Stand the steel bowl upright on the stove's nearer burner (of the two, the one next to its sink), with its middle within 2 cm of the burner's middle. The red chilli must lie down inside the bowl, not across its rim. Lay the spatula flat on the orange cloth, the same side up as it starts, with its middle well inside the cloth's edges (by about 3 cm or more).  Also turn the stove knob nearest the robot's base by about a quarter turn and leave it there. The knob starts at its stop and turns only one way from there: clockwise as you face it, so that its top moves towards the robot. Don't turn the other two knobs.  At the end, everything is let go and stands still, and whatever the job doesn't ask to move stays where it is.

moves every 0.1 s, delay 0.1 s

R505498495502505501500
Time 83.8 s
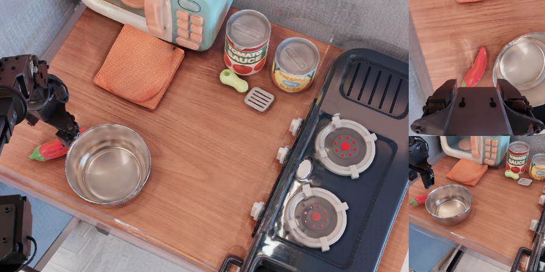C567 R447697335501600504417499555051

R511496489503511502500
R517496482503515503500
R522496479503517503500
R523497476503518503495
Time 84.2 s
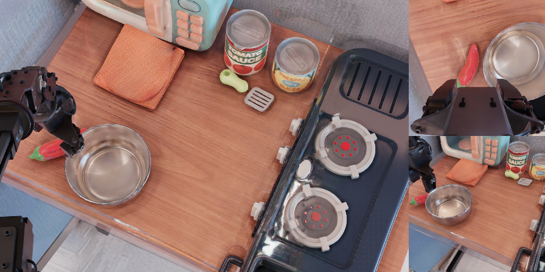C567 R450696330499600507424495565051

R523497476503518502495
R523497476503519503495
R523497476503518503500
R522498478503518503500
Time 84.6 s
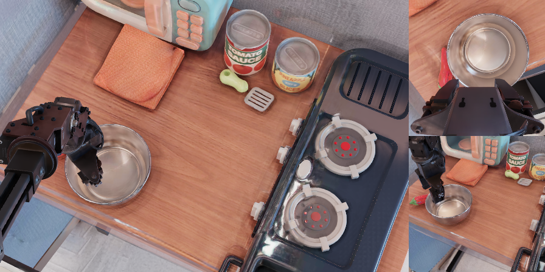C567 R458696321496599511442489581045

R519498482503517502500
R514498486502512501500
R511499489502511502500
R510501490502512502500
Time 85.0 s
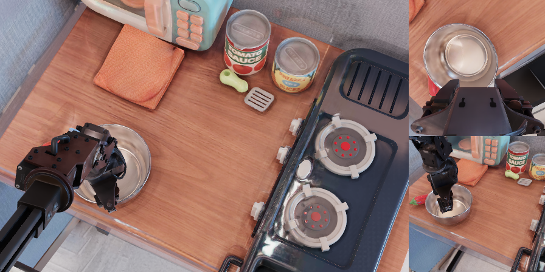C567 R464695315495599515460484590044

R509500492501509501500
R506502493500506501495
R505504493500504501495
R505505494500503501500
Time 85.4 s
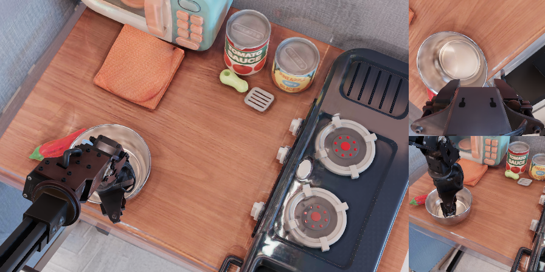C567 R467696313495598517470483594041

R505505494500503500500
R505505494500503500500
R504504495
R503502497
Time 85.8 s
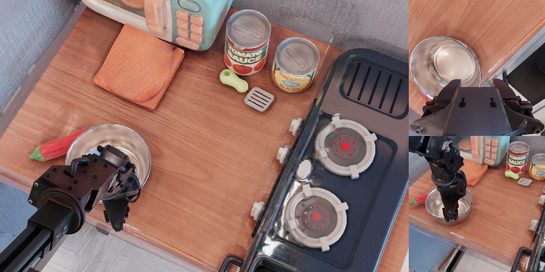C567 R469697311495598518475482595040

R502502498
R501502498
R501501498
R501501498
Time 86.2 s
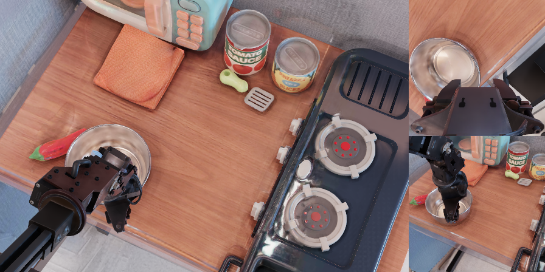C567 R469697311495598518475482595040

R501501498
R501501498
R501501498
R501501498
R501501498
R502501498
R501501498
hold
R501501498
R498511500499499501500
R496521500497498502500
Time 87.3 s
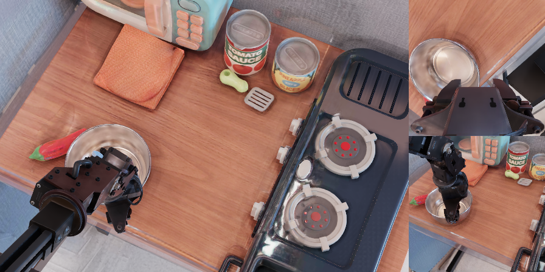C567 R469698311496598520475480595040

R496522500497498501500
R497523500
R498518500
R497514499
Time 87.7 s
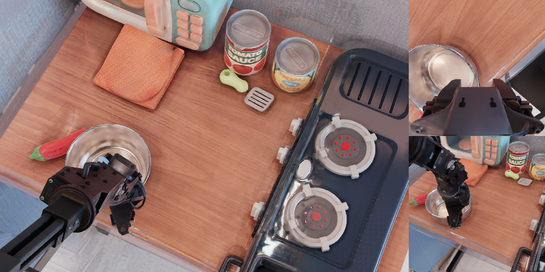C567 R469705312496598519476481595040

R498508500499499501460
R498504499499499501460
R498502499499499500476
R499502499499499500493
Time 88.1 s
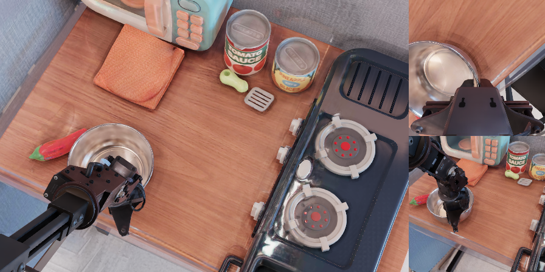C567 R469707312495598518475481595007

R499502499499499500493
R499502499499499500493
R501490502500499499493
R503479504500499498493
R502478502
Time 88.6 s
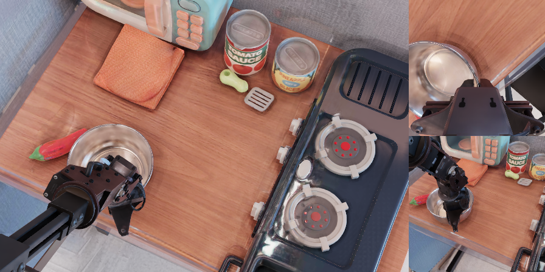C567 R469707311494599516476483595007

R502477504
R501486503
R501494503
R501497502
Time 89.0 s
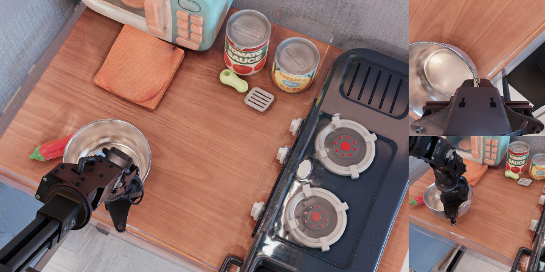C567 R469701311495599516475483595007

R501498502
R500498502
R500497502
R501498502
R501498502
R501497501
R501498501
R501498502
R501497502
R501497502
R501498502
R512496498501506499493
R522494494501512499493
R531491492501517499493
R537490491501520499493
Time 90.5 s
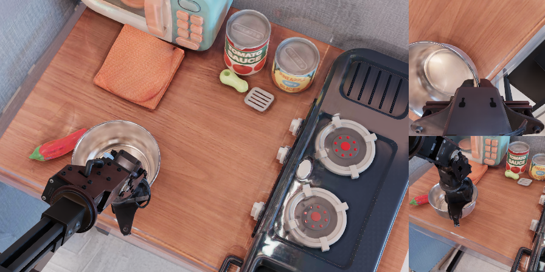C567 R473700310496599516484483597007

R538492489500521499493
R537494488499521500493
R537494488500521500493
R538492489501521499493
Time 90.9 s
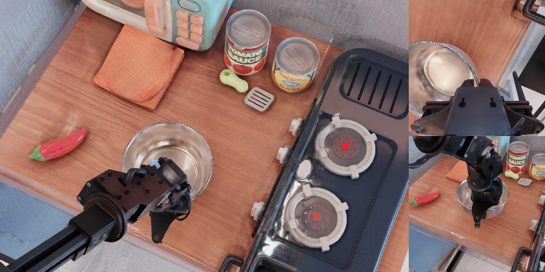C567 R487696308502598519511481598007

R537493488500521500493
R537492488500520500493
R537492487500520500493
R537492488500521500493
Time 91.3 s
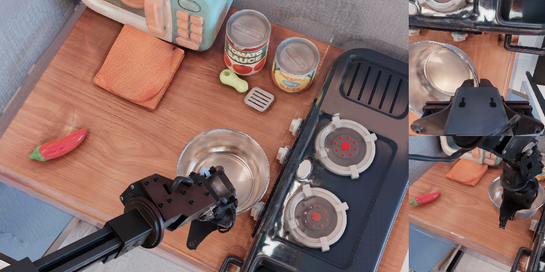C567 R501693304507598519538479590007

R536493488499521500493
R536494488500520499493
R532495488500519499493
R529496489500519500493
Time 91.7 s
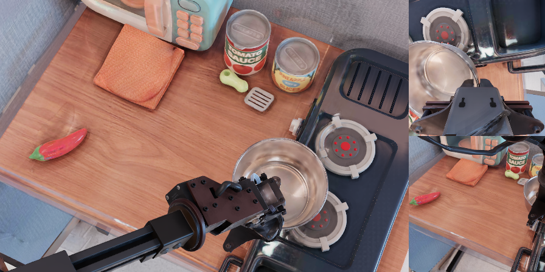C567 R515690301513598518562478575007

R526501492500516499493
R523504494500512498493
R515504495500508499493
R508506498500505499493
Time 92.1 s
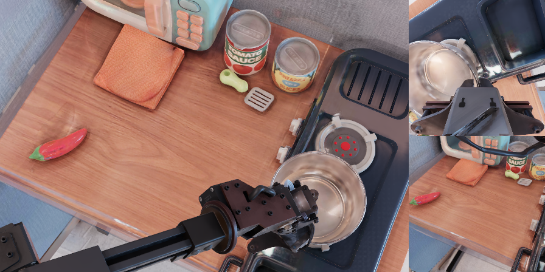C567 R523690299515598515576478561007

R502509500
R500510500499501501493
R499509500
R499508500
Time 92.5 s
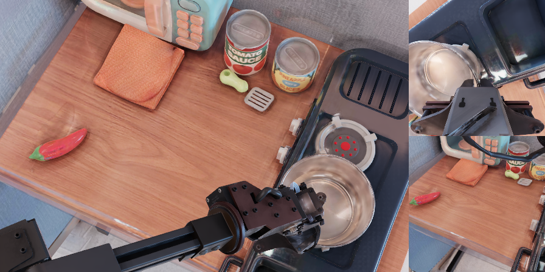C567 R525692299517597516578477558007

R498508501499501500493
R497509501499502501493
R499507500
R500504500
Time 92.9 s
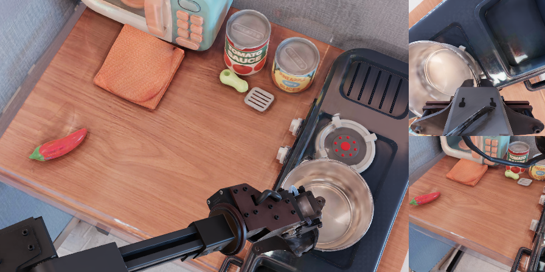C567 R525694299517597515580477555007

R500502500
hold
hold
hold
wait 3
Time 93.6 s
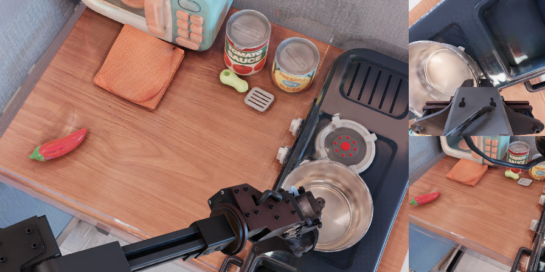C567 R525695299517597515580478556007

hold
R500500500499500500519
R499501500499500500519
R499500500500500500513
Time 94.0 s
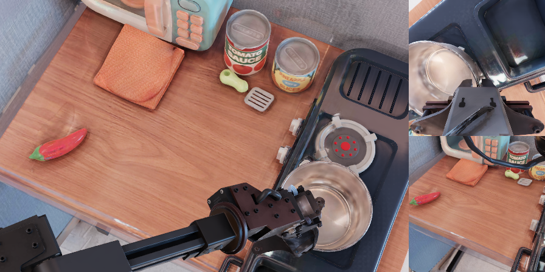C567 R525695299517598514580478556017

hold
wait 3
R501483496501501500500
R502465493501502499500
R501459497
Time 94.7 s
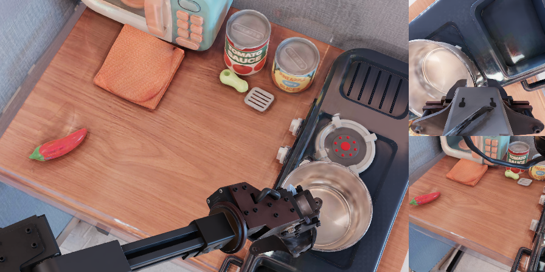C567 R523694299514598513580481556024

R500456505501500498500
R497476515499501501500
R497493523498503502500
R495504531499501501506
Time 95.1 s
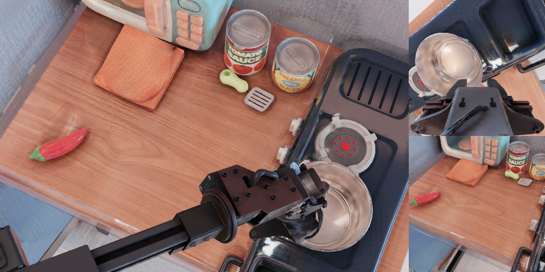C567 R523681301515598512583481553024

R496508533500500499506
R494513534499500501507
R494513535499500501505
R494513533499500501500
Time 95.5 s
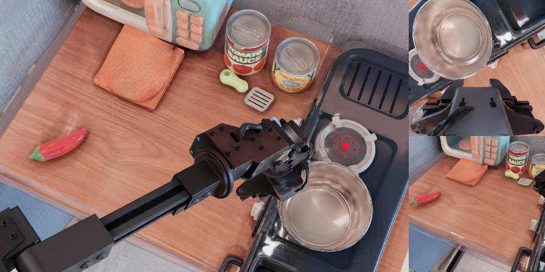C567 R519685315513599510585483550033

R493513532499501502505
R491515533498501502500
R491515532498500502500
R491515533498500502505
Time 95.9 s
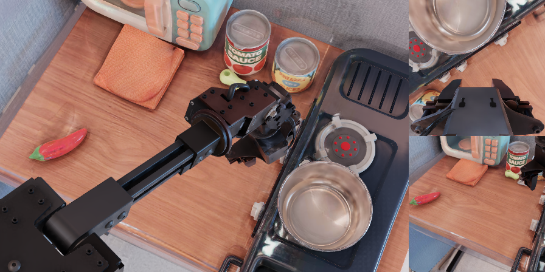C567 R517690326512599509586486548038

R493514534498501502505
R493515534498501502500
R492515533
R492515531499501502500
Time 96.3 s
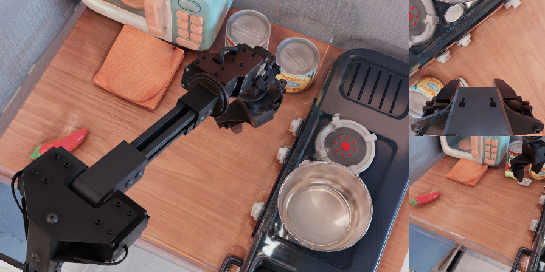C567 R514695340510599507588488546042

R494510523
R495510519499501502506
R496509517499502502506
R496508516
